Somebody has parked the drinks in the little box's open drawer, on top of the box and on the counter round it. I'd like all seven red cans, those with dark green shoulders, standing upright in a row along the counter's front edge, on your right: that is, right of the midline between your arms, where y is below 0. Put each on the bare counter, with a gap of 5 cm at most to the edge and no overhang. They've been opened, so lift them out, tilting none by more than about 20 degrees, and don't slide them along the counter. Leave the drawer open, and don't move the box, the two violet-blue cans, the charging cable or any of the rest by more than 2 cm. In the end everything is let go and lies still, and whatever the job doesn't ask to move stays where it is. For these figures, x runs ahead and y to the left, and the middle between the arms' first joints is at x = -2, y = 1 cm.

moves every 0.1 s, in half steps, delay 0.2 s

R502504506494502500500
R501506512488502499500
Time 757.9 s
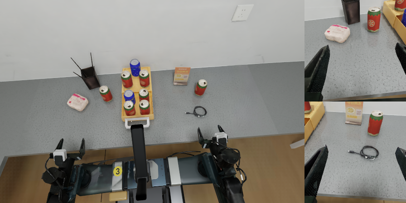C560 R562688324488516598599498512089 L400693312497508600600506503090

R502512526476504498500
R503514536468506498500
R507516549460510497500
R510516555458510499500
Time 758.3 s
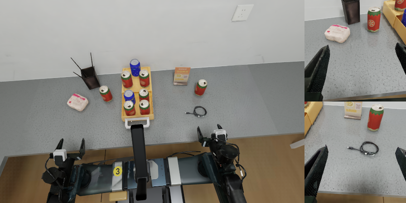C560 R562690328490528596599498511089 L400693312497508600600506503090

R514518563458512499500
R511522567458510499500
R513524573460510499500
R510524579462506501500
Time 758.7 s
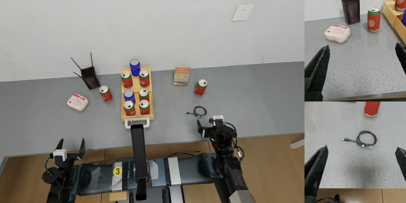C560 R564692338498549587600498504089 L400693312497508600600506503090

R512528585464506501500
R516532589466508502500
R515538595468506502500
R517542599470506502500
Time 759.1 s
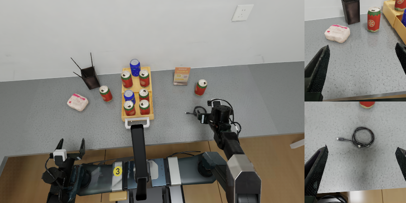C560 R566694352501566576600499500089 L400693312497508600600506503090

R516548605472506502500
R518554610474506502500
R518560616476504502500
R519564620478504502500
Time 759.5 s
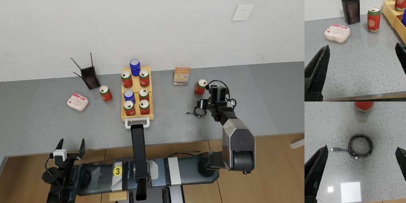C560 R569699371503576565600499497089 L400693312497508600600506503090

R518556614484504501500
R516546607488504501500
R514536585492502501500
R513528569
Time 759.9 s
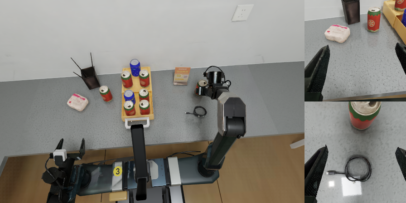C560 R572706392504581558600499495089 L400693312497508600600506503090

R509520545
R506512534
R505508518
R503506508
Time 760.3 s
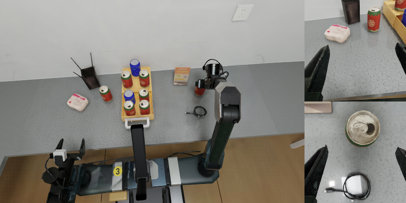C560 R573708402504582557600499494089 L400693312497508600600506503090

R502504502
hold
hold
R502502504
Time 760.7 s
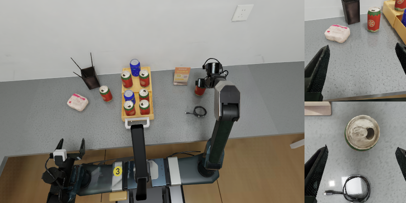C560 R573709403504582557600499494089 L400693312497508600600506503090

hold
hold
hold
hold
hold
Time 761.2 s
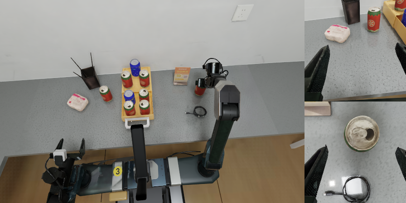C560 R574709403504582557600499494089 L400693312497508600600506503090

R502522504498500500500
R503546510496500502500
R505568520
R504580526
R504572526
R502558524498500500500
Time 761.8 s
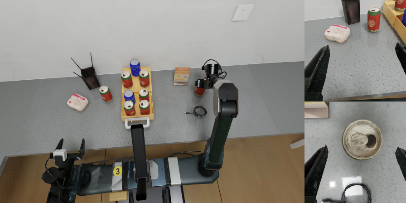C560 R574717408503582557600500494089 L400693312497508600600506503090

R501538518
R501524514502500498500
R499512508
R498506502
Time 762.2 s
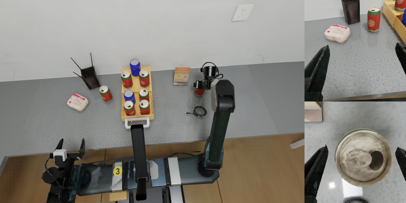C560 R575725412503582557600500494089 L400693312497508600600506503090

R498504500
hold
hold
hold
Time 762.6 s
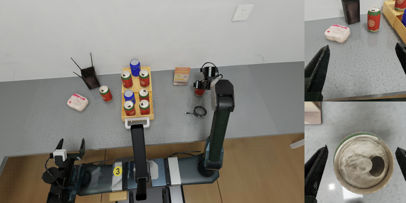C560 R575726412504582557600500494089 L400693312497508600600506503090

hold
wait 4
R500500498500500500460
R500498498500500500460
R500496500500500500460
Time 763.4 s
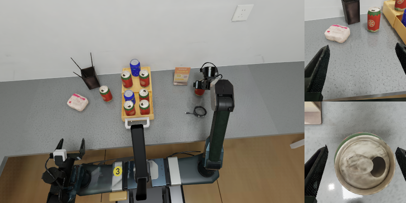C560 R575726412504582557600499494076 L400693312497508600600506503090

R500496500500500500460
R502478502502500500460
R502460504504500500460
R513432493506504500490
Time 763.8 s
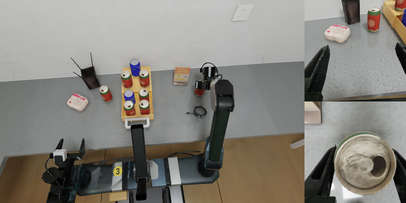C560 R575726412504582556600499494065 L400693312497508600600506503090

R521404483510506499490
R544392449512514499490
R562394420512520499490
R578418391508528499490
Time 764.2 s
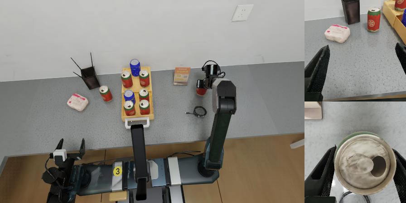C560 R578716407506582556600499491065 L400693312497508600600506503090

R583440380506532498490
R579460373506534498490
R574472369506534498490
R570486369506536498490
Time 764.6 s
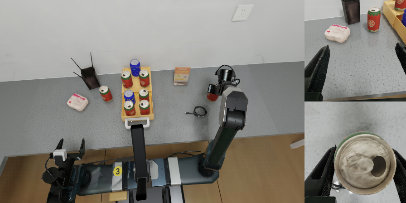C560 R592708384516583553596499472065 L400693312497508600600506503090

R570498369506538496490
R563516372504540498490
R557528376504538500490
R539542405502528500490
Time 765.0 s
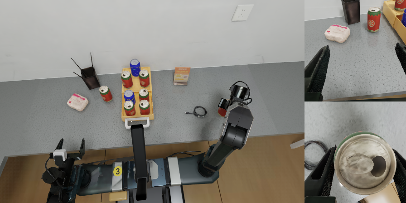C560 R604712359528584547586499450065 L400693312497508600600506503090

R525550432500518500490
R512548467500508500490
R509546487
R506532500504502498490
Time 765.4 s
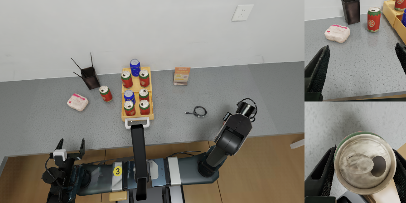C560 R608721345534584543579499439065 L400693312497508600600506503090

R504522504504500498490
R504508504
R504500504
hold
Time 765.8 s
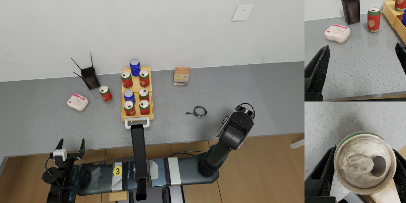C560 R609726345535583544579499439065 L400693312497508600600506503090

R502496502
R502496502
R502496502
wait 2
R502498502500500498518
R502496502500500498518
R500480500504500496515
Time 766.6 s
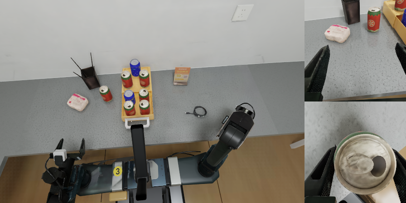C560 R609726345535583544579499439066 L400693312497508600600506503090

R498468494506502496500
R489436487509500493500
R483410479509500491500
R463402479504492494500
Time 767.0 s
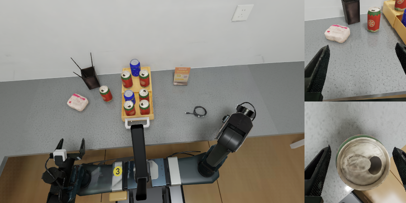C560 R609721344536581546579500438081 L400693312497508600600506503090

R445408480498486500500
R420426498494472504507
R405442517494458506507
R394462530492448505500
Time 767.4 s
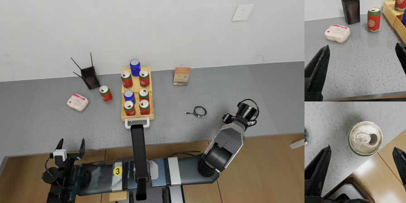C560 R599705341531583547583500445084 L400693312497508600600506503090

R391474534488446505500
R387484540486444505500
R385490544486444505500
R374500545482442503500
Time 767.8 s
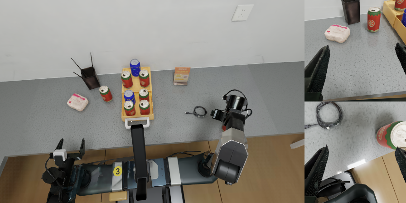C560 R580698347513586549597500475088 L400693312497508600600506503090

R366504547480438501500
R354508544482434499500
R351510539482436497500
R348514527484440495500
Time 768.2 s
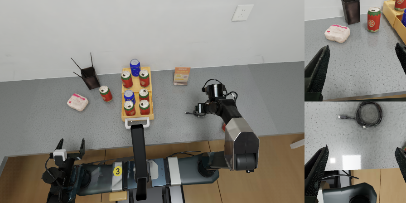C560 R557696356494590543599500513088 L400693312497508600600506503090

R346516523488442495500
R345520513490446495500
R345522511492450495500
R347530507494454496500
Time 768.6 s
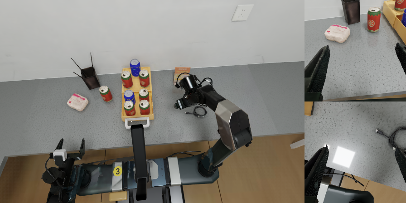C560 R529696362481592534588500547088 L400693312497508600600506503090

R347536509496456496500
R363544510498460498500
R377548515500464500500
R411548514500472500500
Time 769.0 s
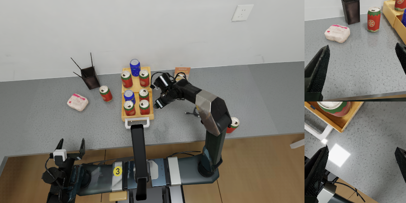C560 R501698365472592529571500570088 L400693312497508600600506503090

R435546513500480500500
R463538511500490498500
R475528510
R488518503
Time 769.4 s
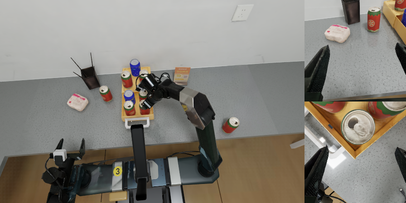C560 R487705369467591526561500579088 L400693312497508600600506503090

R496510498
R500506496
R500504496
R500504496
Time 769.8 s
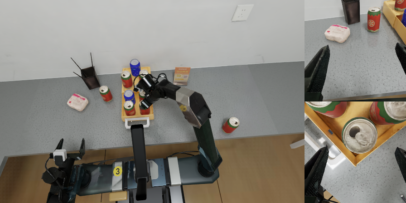C560 R486706369467591525560500580088 L400693312497508600600506503090

R500504496
R500504496
R500504498
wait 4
R498520500
R498540500498500498500
R494564504
R487576509
R487568509
R489558509
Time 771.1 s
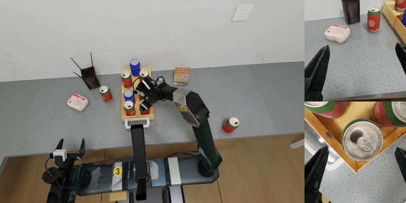C560 R484715370467591526560499580088 L400693312497508600600506503090

R489538509500500502500
R491526507
R498514504
R500504502
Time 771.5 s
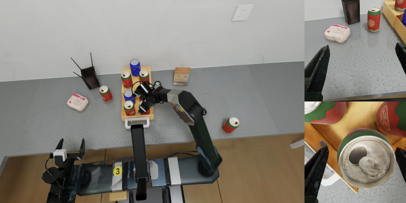C560 R482724372467591525560499580088 L400693312497508600600506503090

hold
hold
hold
R500498502500500502460
R500498502500500500460
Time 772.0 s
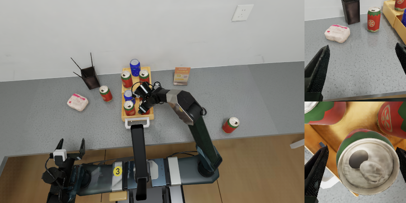C560 R481724372467591525560499580088 L400693312497508600600506503090

R502496502502502500460
R500496500500500500460
R498482502502500502460
R496466504504500502460
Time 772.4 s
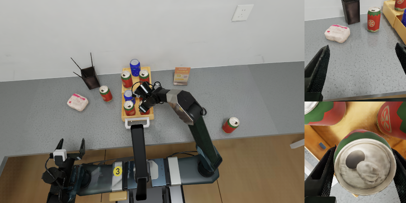C560 R481724372467591525560500580065 L400693312497508600600506503090

R496440504
R493414508504502504490
R495398508506502506490
R498396506506502506490
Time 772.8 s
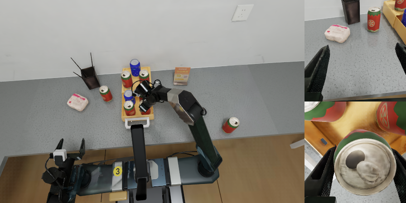C560 R482718371469592523560500580065 L400693312497508600600506503090

R514392499506506506490
R529386494508510507490
R561396482508520507490
R584404476508526507490
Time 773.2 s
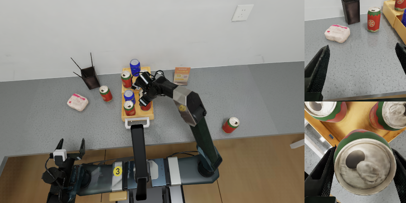C560 R485701371469592525562500578065 L400693312497508600600506503090

R619434466506536504490
R637460462506544504490
R651480459506548504490
R651486459506550504490
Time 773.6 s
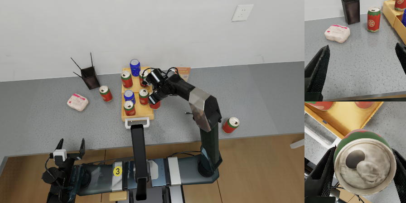C560 R505692365475591532579500561065 L400693312497508600600506503090

R651490459508552505490
R649496461508554503490
R635504462506552502490
R621508465506550502490
